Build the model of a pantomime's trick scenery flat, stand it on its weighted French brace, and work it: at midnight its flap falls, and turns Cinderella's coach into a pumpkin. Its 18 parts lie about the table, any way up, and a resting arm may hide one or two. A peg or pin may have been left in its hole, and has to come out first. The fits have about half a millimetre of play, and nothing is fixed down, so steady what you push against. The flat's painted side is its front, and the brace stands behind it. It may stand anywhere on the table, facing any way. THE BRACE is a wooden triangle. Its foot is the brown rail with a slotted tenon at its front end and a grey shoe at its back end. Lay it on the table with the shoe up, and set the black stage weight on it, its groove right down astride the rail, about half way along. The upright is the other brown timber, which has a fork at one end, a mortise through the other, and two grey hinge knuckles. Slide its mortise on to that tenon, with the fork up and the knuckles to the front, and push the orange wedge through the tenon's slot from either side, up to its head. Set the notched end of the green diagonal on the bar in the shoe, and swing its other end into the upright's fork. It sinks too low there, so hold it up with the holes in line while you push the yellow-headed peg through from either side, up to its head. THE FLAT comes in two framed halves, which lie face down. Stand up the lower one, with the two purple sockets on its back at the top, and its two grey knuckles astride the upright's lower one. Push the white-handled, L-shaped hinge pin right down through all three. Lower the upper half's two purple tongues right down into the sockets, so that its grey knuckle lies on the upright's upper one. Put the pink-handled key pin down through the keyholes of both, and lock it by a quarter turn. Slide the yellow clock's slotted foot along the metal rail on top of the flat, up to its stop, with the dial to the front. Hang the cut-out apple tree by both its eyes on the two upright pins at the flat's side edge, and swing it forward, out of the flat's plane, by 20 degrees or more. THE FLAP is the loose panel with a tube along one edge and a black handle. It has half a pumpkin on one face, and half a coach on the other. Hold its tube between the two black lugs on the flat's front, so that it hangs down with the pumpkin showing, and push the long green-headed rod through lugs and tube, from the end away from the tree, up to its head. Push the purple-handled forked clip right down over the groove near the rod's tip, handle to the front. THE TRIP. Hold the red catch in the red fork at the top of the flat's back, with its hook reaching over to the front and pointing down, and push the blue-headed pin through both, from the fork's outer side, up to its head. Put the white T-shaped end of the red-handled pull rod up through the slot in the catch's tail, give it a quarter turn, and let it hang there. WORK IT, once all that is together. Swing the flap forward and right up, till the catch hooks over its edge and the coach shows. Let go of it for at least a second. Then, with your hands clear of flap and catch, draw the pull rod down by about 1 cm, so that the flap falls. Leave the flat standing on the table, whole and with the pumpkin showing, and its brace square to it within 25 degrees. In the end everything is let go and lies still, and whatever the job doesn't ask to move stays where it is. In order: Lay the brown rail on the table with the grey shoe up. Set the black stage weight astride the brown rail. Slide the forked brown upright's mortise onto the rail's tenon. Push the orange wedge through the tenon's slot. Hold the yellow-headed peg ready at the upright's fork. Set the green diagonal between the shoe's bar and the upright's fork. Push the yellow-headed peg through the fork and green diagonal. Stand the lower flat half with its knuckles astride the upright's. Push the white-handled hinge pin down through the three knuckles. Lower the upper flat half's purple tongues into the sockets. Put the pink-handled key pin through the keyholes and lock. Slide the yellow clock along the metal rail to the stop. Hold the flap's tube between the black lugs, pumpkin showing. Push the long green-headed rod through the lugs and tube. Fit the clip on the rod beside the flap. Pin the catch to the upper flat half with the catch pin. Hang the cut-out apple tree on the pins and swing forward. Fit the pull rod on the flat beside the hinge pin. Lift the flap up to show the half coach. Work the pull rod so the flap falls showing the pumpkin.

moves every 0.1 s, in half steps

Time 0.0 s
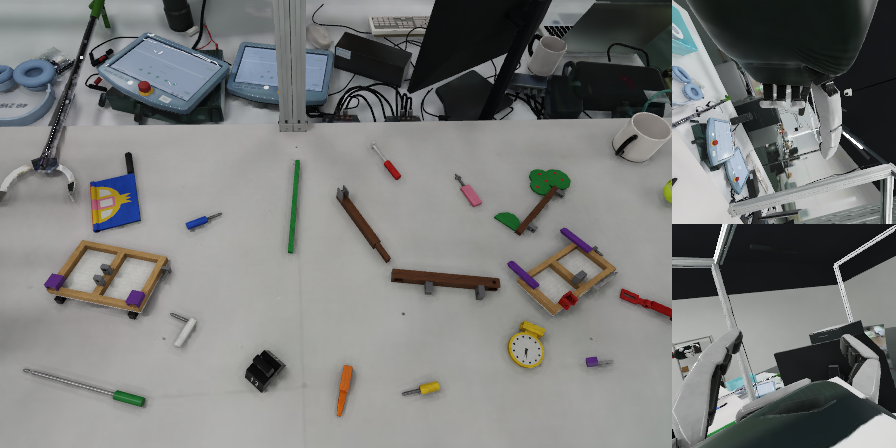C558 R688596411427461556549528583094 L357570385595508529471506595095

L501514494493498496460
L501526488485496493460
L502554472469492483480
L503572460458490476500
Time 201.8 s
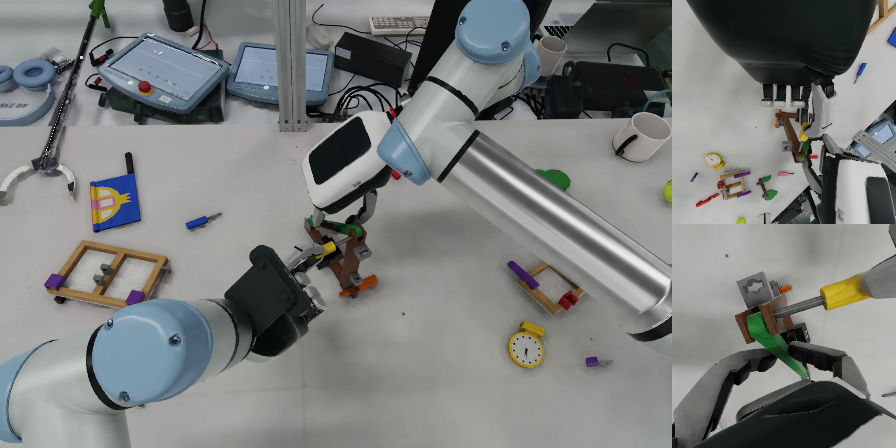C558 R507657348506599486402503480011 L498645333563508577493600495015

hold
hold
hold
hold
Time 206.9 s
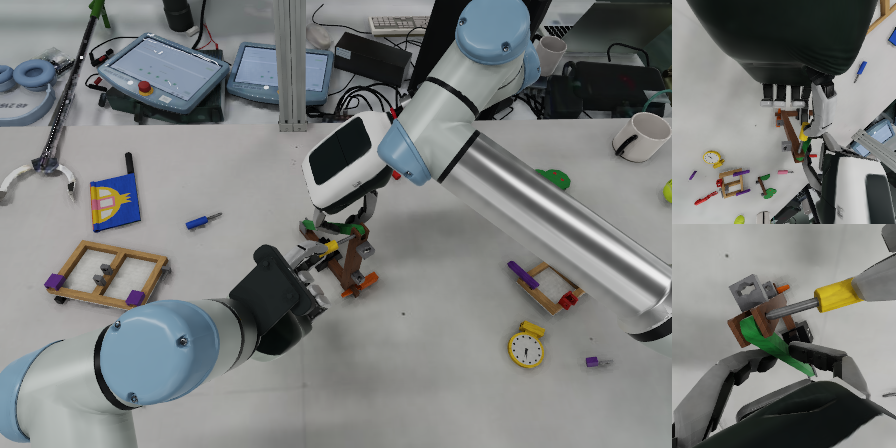C558 R508657348506599486402503480011 L499645333563507578494600495014

hold
L498500500498498502490
R502502498502500502494 L498500500497498503490
L500498498497496503490
L502496500499496504490
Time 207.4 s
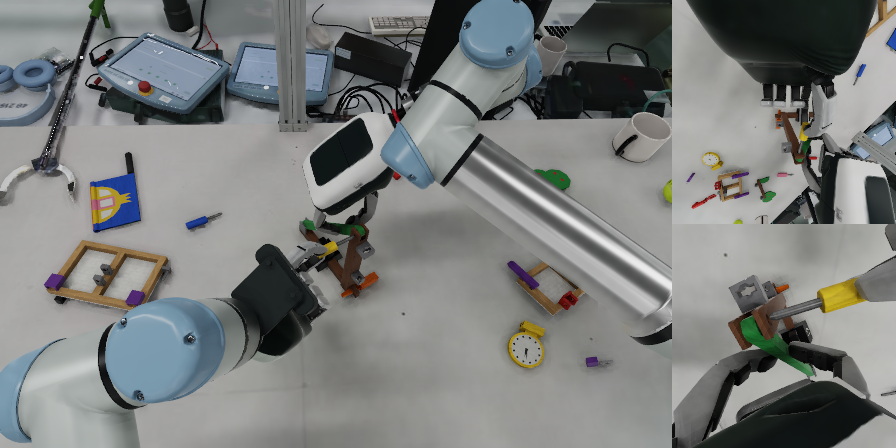C558 R508657348505599487402502480011 L499645333561509578492600494014

L502498498497494503490
L503500497497496503490
L500500498497494503490
L500500498497496503490
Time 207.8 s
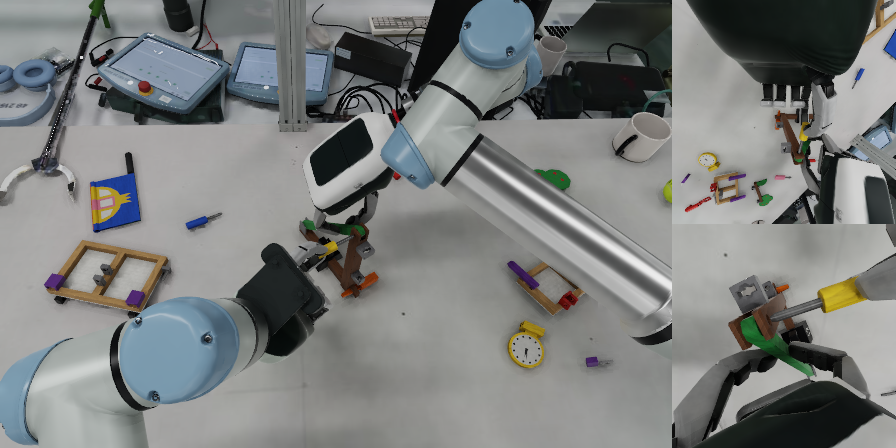C558 R508657348505599487402502480011 L499645333559512580490599492014

L500498498497494503490
L501500496497496503490
L501500496497494503490
L502500498497496503490
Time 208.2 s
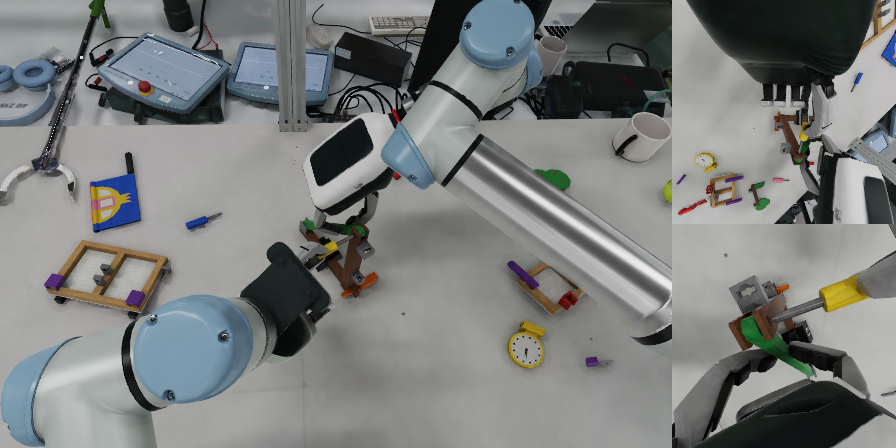C558 R508657348505599487402502480011 L499645333556514581489599491014

L502500498497494503490
L500500498497494505490
L501500496497494505490
L501500496497496505490
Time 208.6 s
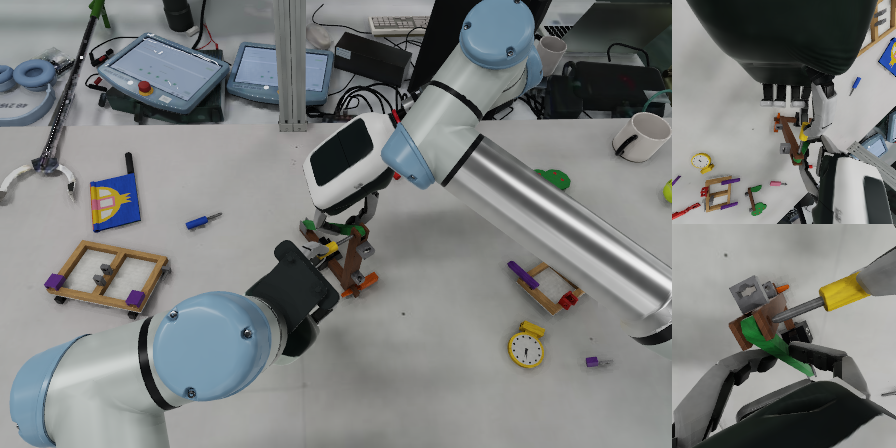C558 R508657348505599487402502480011 L499644332553517583486598489014

hold
hold
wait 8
L502500502
hold
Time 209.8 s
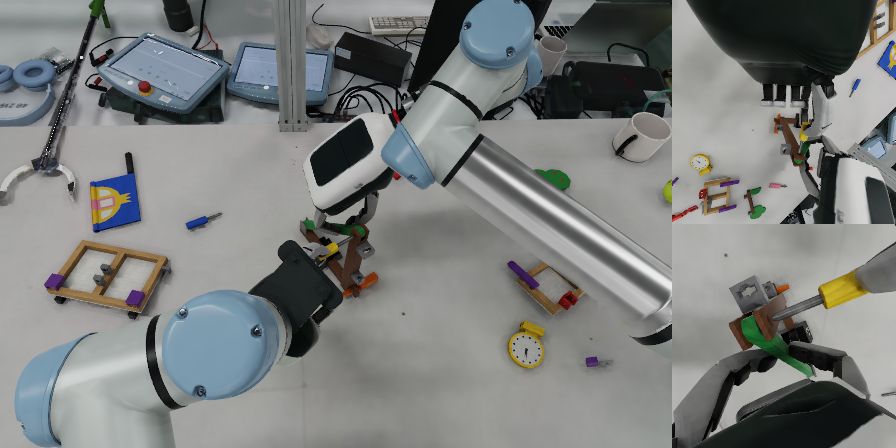C558 R508657348505599487402502480011 L500645332552518583485598488014

hold
L500498502500498500490
hold
hold
L502502502
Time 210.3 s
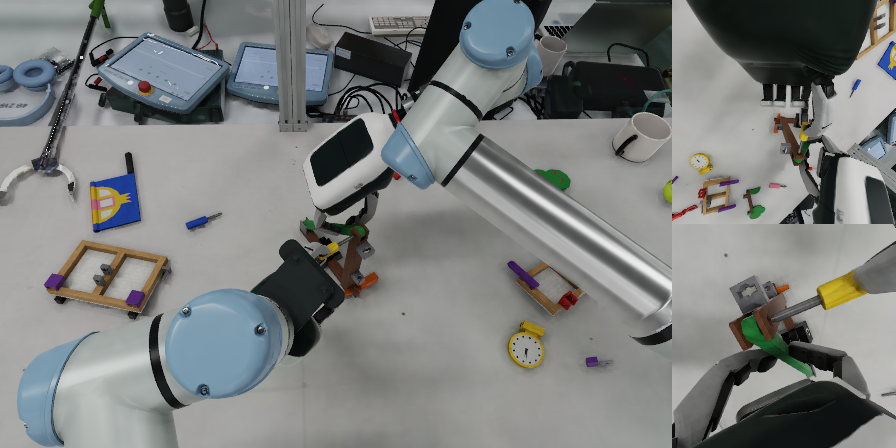C558 R508657348505599487402502480011 L500644332551518584485598487014

L503504505
L505506507
L505504507
L503502505
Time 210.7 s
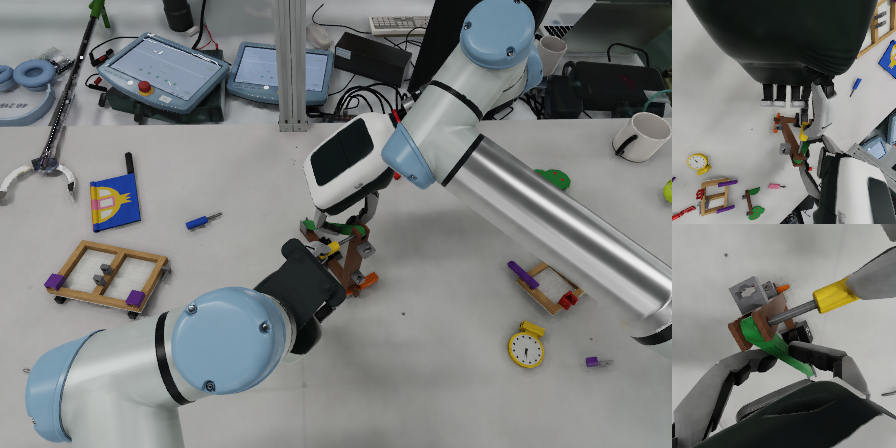C558 R508657348505599487402502480011 L500645333551518584485598488014

L504500501
L506498501
L508498502
L508498502
L506498501
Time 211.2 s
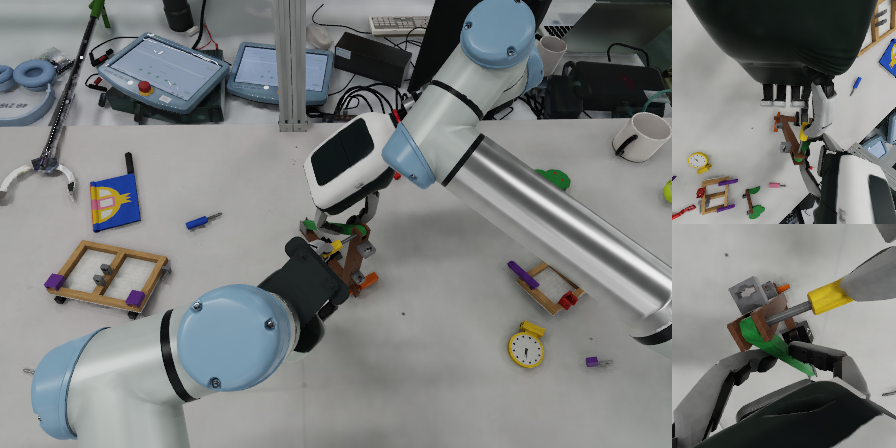C558 R508657348505599487402502480011 L501645334551518584485598488014

hold
hold
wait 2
L507500506500498500490
L514500509500496500490
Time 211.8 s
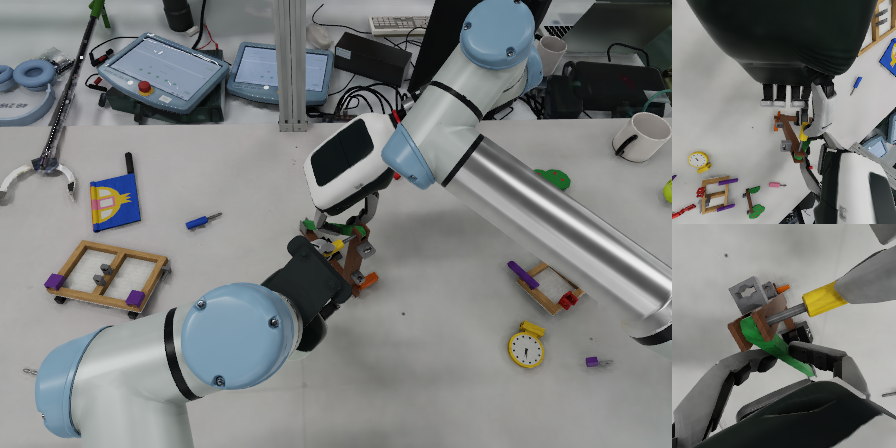C558 R508657348505599487402502480011 L502645334551518584485598487014

L512500509
L503500503
hold
hold
L498500500500500500508
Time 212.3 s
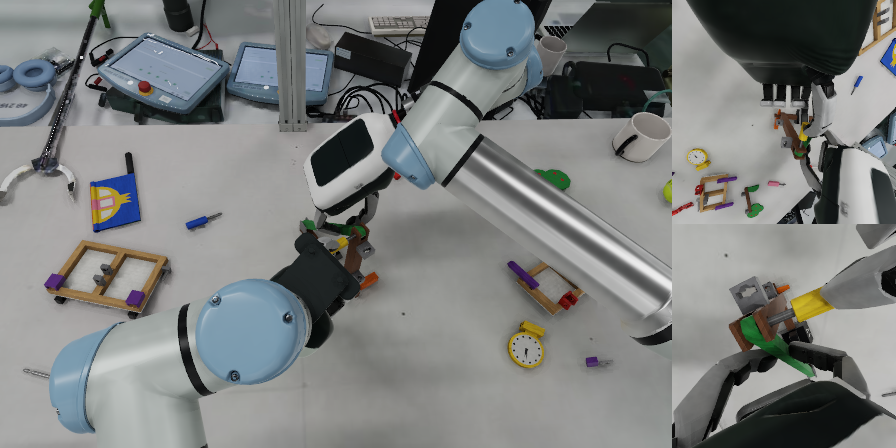C558 R508657348505599487402502480011 L503645335550518585486598487014

hold
hold
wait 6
L502500502
L505500503
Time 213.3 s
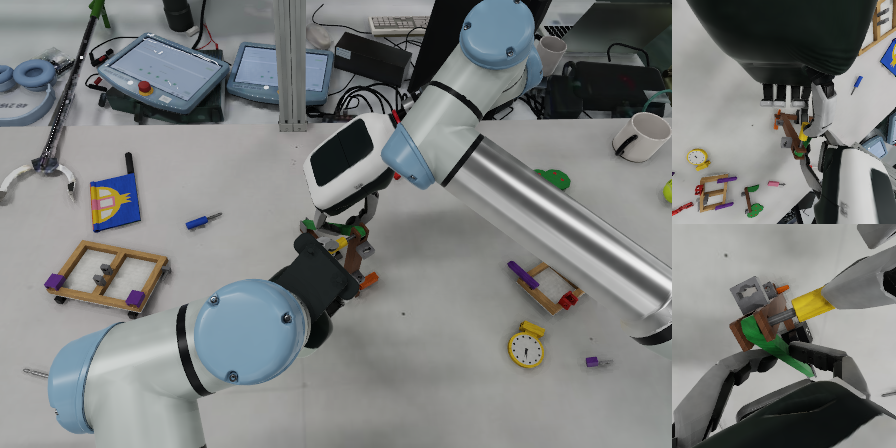C558 R508657348505599487402502480011 L503645335550518585486598487014

L507500504
L507500504
L507500504
L507500504
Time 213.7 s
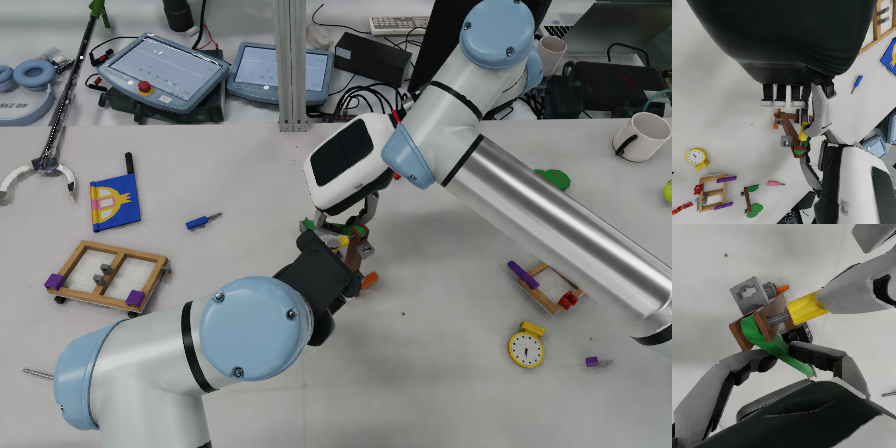C558 R508657348505599487402502480011 L504645336550518585486598487014

L508500502
L506500501
L506500501
L504500501
L504500499
L504500499
L504500499
L504500499
L504500499
L504500499
L504500499
L504500499
L504500499
L500500498
L499500496
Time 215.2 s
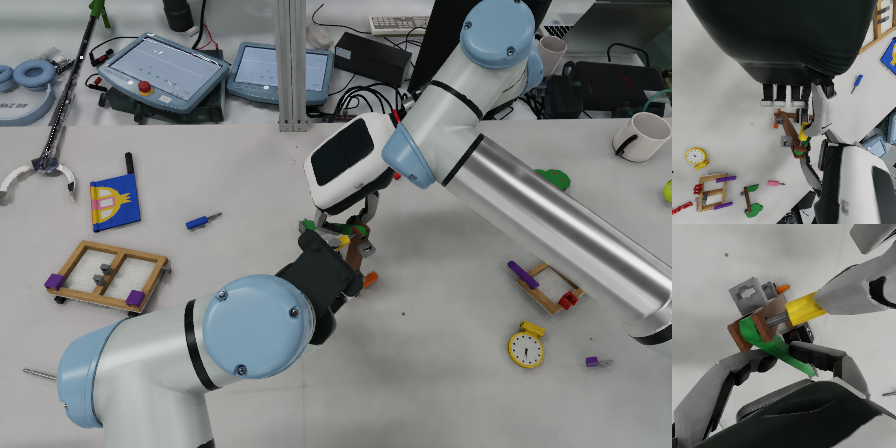C558 R508657348505599487402502480011 L504645336550518585486598487014

L498502498
L498506498
L500506498
L500506498
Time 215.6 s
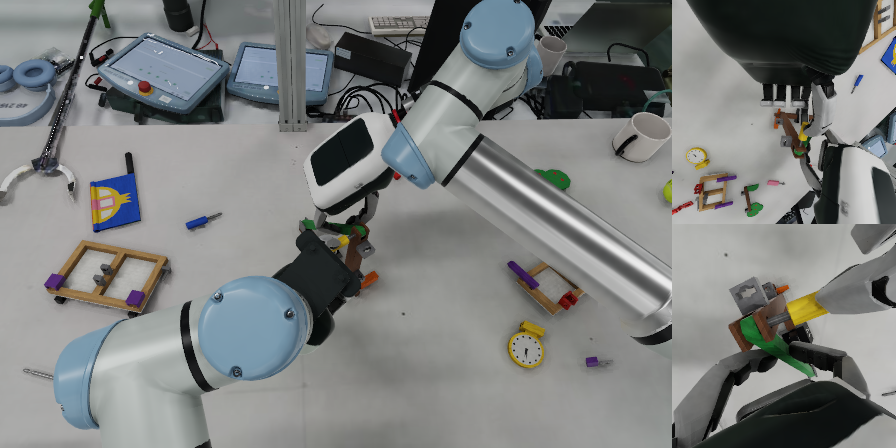C558 R508657348505599487402502480011 L504645336550518585486598487014

L502504500
L504504501
L505504503
L507504504
L507504504
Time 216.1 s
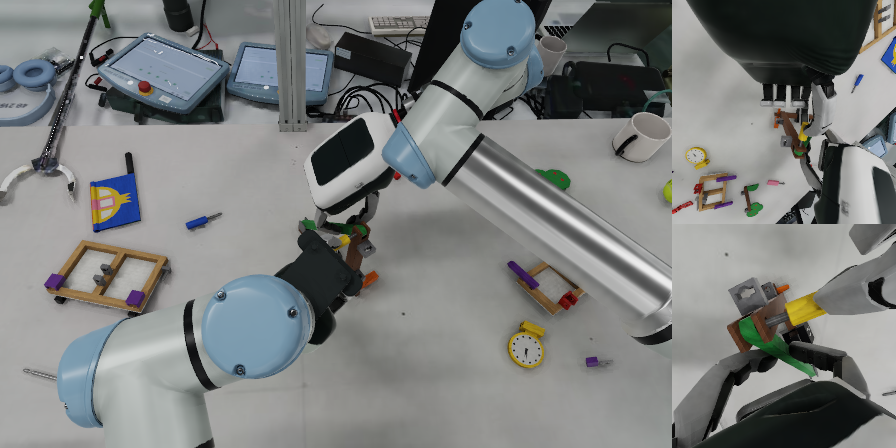C558 R508657349505599487402502480011 L504645336550518585486598487014

L509504504
L509504504
R495500495 L506504501
L507506506500500498508
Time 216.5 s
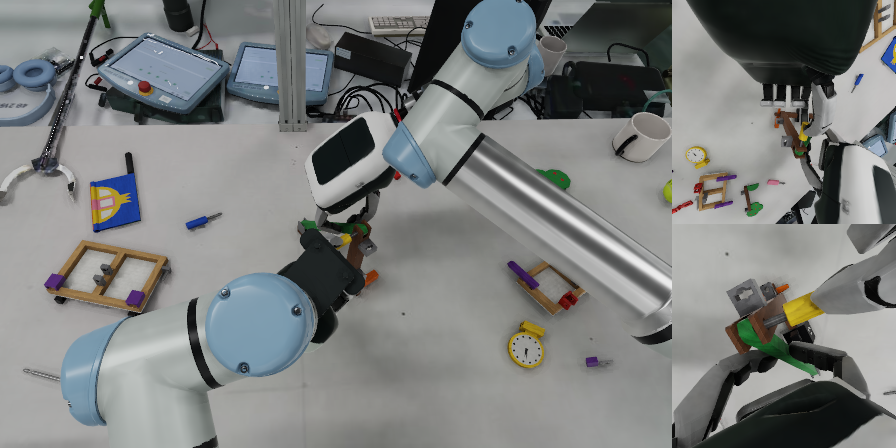C558 R508657349505599487402502480012 L505645336550518585486598487014

R495500495 L500500500
L500500500
R497500495 L495498497
hold
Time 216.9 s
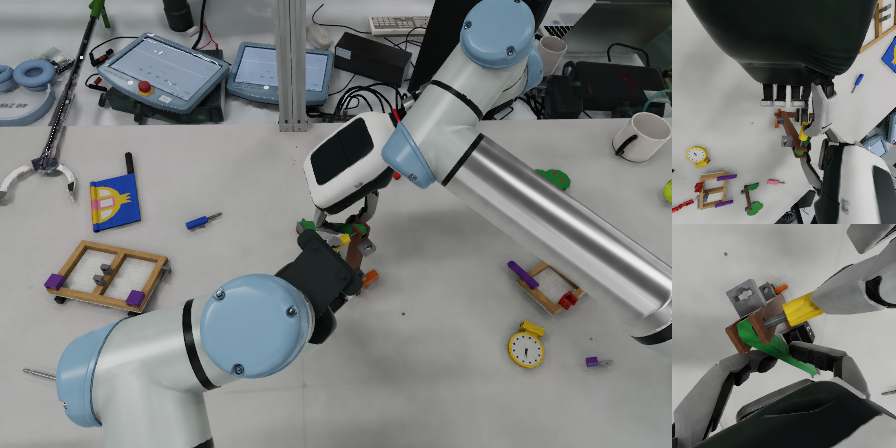C558 R508657349504599487402502480012 L504645336550518585486598487014

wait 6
L502500500
hold
L501498504
L501496506
L501494504
L504494501
L506496499
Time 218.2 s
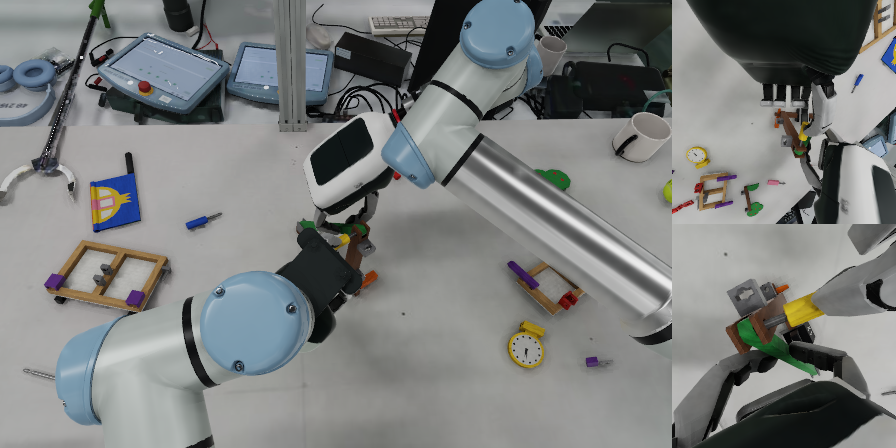C558 R508657349504599487402502480012 L504645336550518585486598487014

L507496497
L509500498
L509502498
L506504499
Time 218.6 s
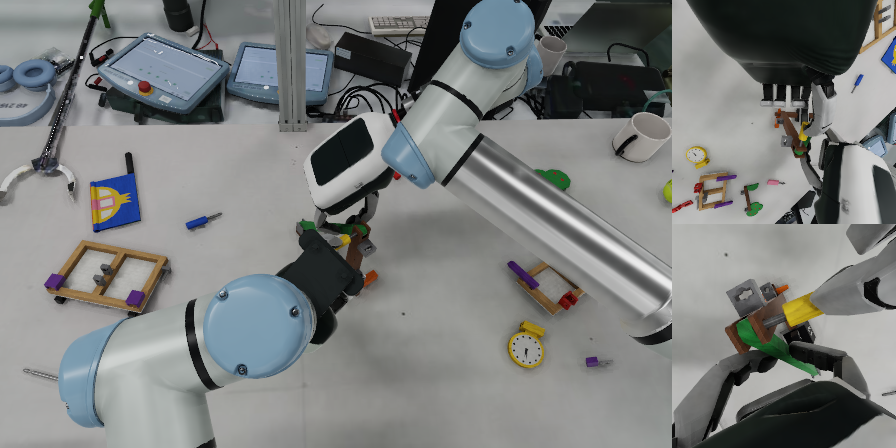C558 R508657348505599487402502480012 L504645336550518585486598487014

L506504499
L503506503
L501506504
L501504506
